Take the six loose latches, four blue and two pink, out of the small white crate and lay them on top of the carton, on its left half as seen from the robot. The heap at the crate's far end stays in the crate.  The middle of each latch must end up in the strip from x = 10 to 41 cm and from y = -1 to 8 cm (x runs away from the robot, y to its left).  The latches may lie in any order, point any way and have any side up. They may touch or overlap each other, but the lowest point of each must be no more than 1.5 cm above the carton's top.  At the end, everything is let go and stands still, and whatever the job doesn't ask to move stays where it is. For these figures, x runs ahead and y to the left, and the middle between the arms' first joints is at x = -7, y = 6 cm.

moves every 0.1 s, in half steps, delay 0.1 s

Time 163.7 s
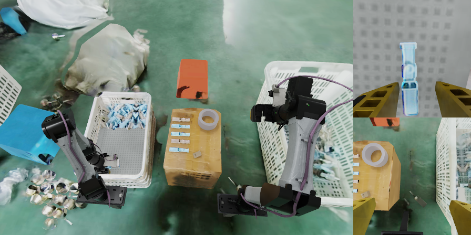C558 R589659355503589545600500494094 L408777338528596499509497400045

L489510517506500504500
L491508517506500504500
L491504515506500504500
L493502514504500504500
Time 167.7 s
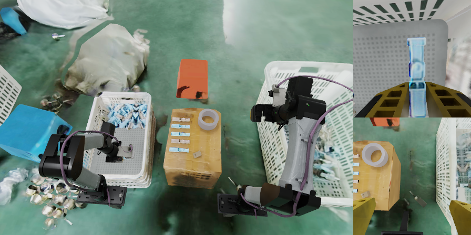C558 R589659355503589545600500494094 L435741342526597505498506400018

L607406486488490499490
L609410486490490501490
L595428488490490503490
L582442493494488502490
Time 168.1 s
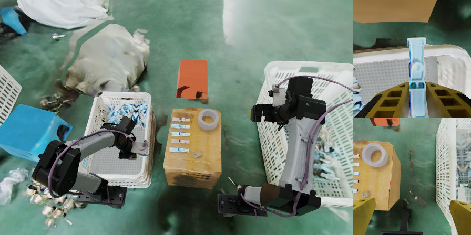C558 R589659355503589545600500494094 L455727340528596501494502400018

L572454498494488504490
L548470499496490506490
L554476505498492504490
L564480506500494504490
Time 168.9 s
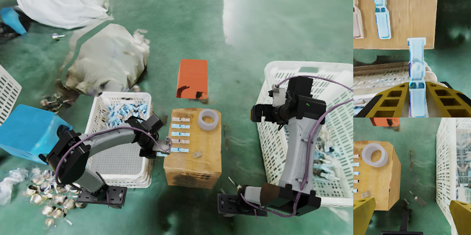C558 R589659355503589545600500494094 L478718338526596496493497400018

L589498515506498500490
L575496514506496498490
L575502518508494496490
L577510517508494496490
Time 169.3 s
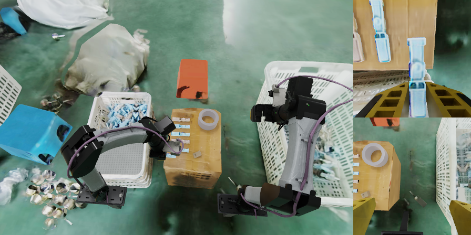C558 R589659355503589545600500494094 L488720337524597494492496400018

L581516517508496496490
L573524516508496494490
L557524517510494493490
L545522519510494493490
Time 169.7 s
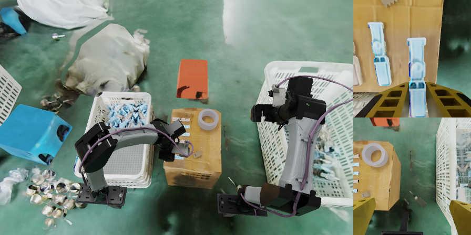C558 R589659355503589545600500494094 L497725336523597494493495400018

L539520520510496493490
L535516520510498491490
L531512520510498491490
L527506518510498491490
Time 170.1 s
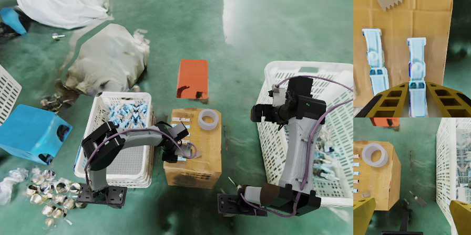C558 R589659355503589545600500494094 L500729337523597495494496400018

L521508515508498494490
L517512511508498496490
L515514509506498498490
L510516507
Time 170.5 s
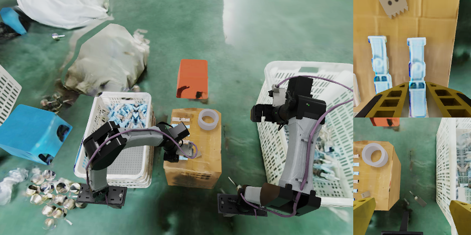C558 R589659355503589545600500494094 L502730338525597496495497400018

L508518508
L506514508
L506510508
L506506508
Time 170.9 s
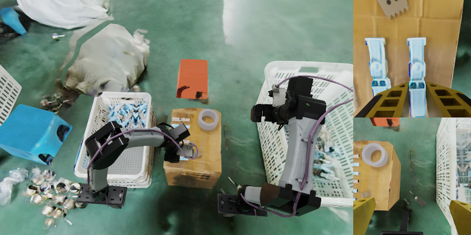C558 R589659355503589545600500494094 L502732338525597496495497400018

L506506508
L504506508
L504506508
L504506508
L504506508
L504506508
L504506506
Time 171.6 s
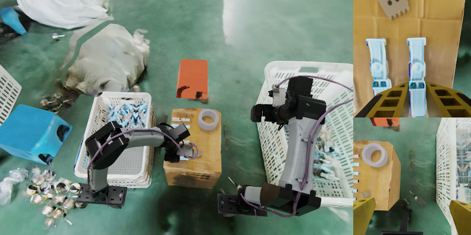C558 R589659355503589545600500494094 L503732338526597497495498400018

L502504504
hold
hold
hold
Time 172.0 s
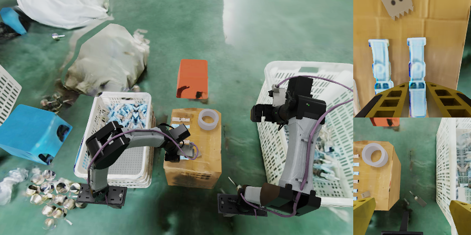C558 R589659355503589545600500494094 L503733339526597498495500400018

L500500498500502500519
L500500498500502500519
L500500498500502500516
hold
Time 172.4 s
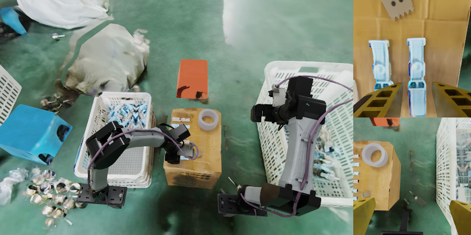C558 R589659355503589545600500494094 L503733339526597499495500400035

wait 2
L498478502
L498458502
L493416512500500500540
L494376528502500498540
L489352547504500494539
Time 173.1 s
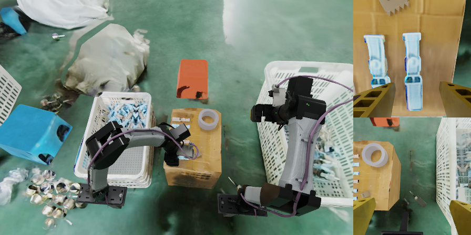C558 R589659355503589545600500494094 L502730338523597497494498400065

L475354556502500494519
L459388551498500500510
L452418537494502502500
L459442520494506502500
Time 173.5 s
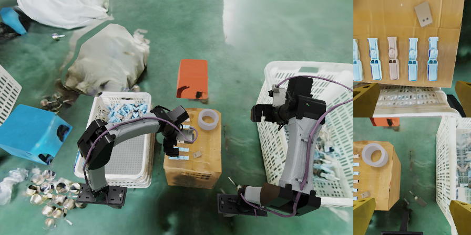C558 R589659355503589545600500494094 L500710350526597501497502400093

L467450516494506500500
L479456513496506496500
L487458513498504494500
L492466506498504494500
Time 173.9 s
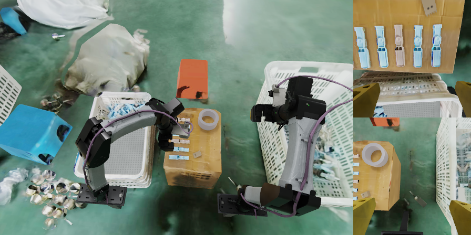C558 R589659355503589545600500494094 L496707352524597499495500400093

L496468504498502494500
L498466506500502494500
L498468508500500494500
L500472506500500494500
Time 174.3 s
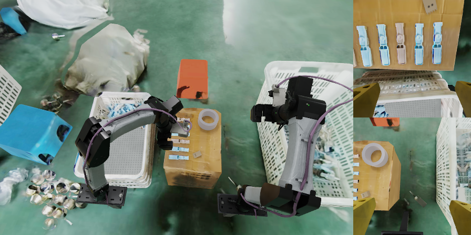C558 R589659355503589545600500494094 L495706353523597499494500400093

L500474504500500494500
L500476504500500494500
L502476504500500494500
L502476504500500494500
L502476504500500494500
L502476504500500494500
L502476504500500494500
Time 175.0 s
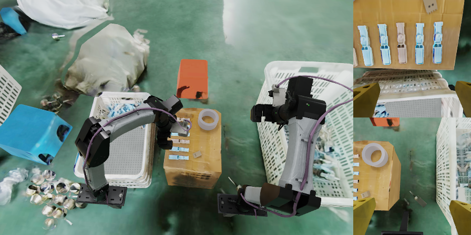C558 R589659355503589545600500494094 L495705354523597499494500400093

L502478504500500494500
L500484500
L500490498
L500490498
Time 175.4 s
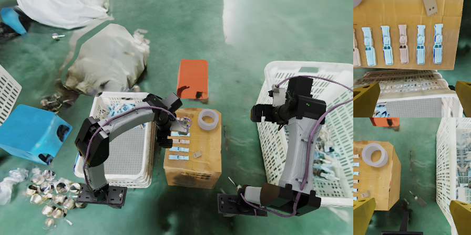C558 R589659355503589545600500494094 L495704354525597498494500400093

L500490498
L500490498
L500490500
L500490500
L500490500
L500490500
L500490500
L500490500
L502492500
L502492500
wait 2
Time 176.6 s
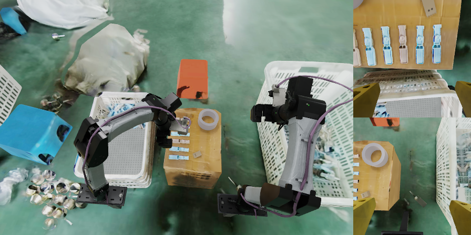C558 R589659355503589545600500494094 L495703354526597498494500400093

hold
hold
hold
hold
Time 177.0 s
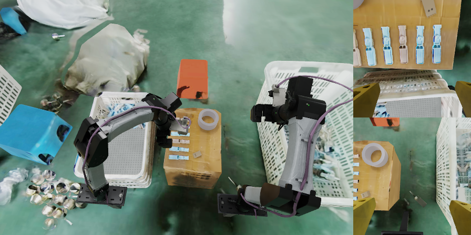C558 R589659355503589545600500494094 L495703354526597498494500400093

hold
hold
hold
hold
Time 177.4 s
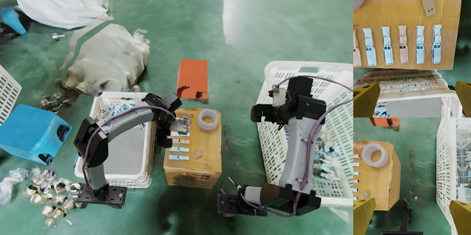C558 R589659355503589545600500494094 L495703354526597498494500400093

hold
hold
hold
hold
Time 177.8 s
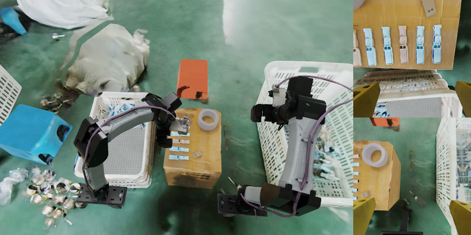C558 R589659355503589545600500494094 L495703354526597498494500400093

done
